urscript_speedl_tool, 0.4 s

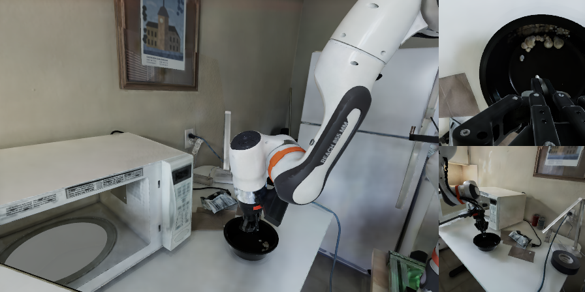R 136 429 581, 20 92 34, -49 40 -77, 8. Camera 522, 2 27 96, 100 -6 0

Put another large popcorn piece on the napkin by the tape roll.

speedl(in_tool([0.000, -0.001, -0.001, 0.00, 0.00, 0.00]), a=5)
rq_move(233)
